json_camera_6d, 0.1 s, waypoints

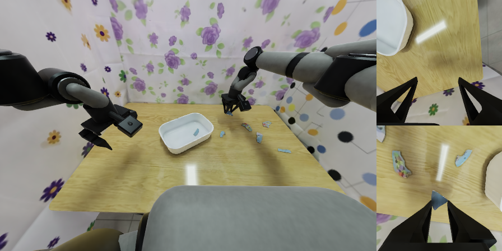R 221 -80 580, -2 72 70, -97 16 -18, 33. L -225 38 354, -1 70 71, -42 64 -64, 89. Base. Camera 436, 1 -70 -71
{"right": {"position": [0.221, -0.080, 0.580], "rotation": [0.241, 0.681, -0.691, -0.970, 0.156, -0.185], "gripper": 0.033}, "left": {"position": [-0.225, 0.038, 0.354], "rotation": [0.907, 0.310, -0.287, -0.422, 0.643, -0.639], "gripper": 0.089}, "base": [0.000, 0.000, 0.000]}

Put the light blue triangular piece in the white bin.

{"right": {"position": [0.188, -0.087, 0.553], "rotation": [0.187, 0.693, -0.696, -0.982, 0.116, -0.148], "gripper": 0.000}, "left": {"position": [-0.225, 0.038, 0.354], "rotation": [0.912, 0.305, -0.274, -0.409, 0.647, -0.643], "gripper": 0.089}, "base": [0.000, 0.000, 0.000]}
